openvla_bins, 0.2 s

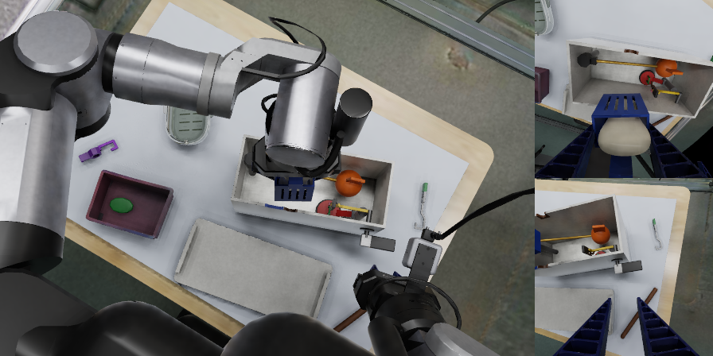R 187 149 905, 3 -33 94, 95 32 8, 34. L 43 -4 900, 1 23 97, 100 1 -1, 62. Camera 1125, 0 -20 -98

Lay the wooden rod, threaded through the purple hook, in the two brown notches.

129 145 142 115 129 152 83 118 128 133 146 132 143 50
